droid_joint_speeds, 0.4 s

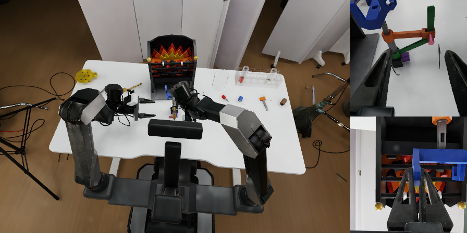R joints 50 118 -83 11 -26 -154, 368 -11 172, 77 19 -61, -23 97 1, 7. L joints -10 117 -30 -56 -68 35, 310 122 136, 16 -97 -19, -98 -13 -14, 60. Camera -163 -15 902, 50 3 -87, 8 -100 1

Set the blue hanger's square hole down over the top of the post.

[-0.01, -0.05, -0.06, 0.07, 0.06, -0.04, 1.00, 0.00, 0.00, 0.00, 0.00, 0.00, 0.00, 0.36]
